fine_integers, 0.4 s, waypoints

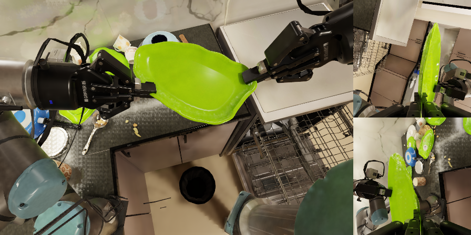R 289 -97 487, -20 83 -52, 8 -52 -85, 4. L 259 78 473, 21 -93 -31, 37 -22 90, 4. Camera 77 -10 771, 41 10 -91, 11 -99 -6
28858,-9689,48725,-21132,-2120,1683,389,25899,7816,47291,18242,5007,-669,442

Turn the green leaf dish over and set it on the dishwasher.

28414,-9545,48420,-21011,-2124,1084,0,25805,7809,47294,18394,4469,-361,5
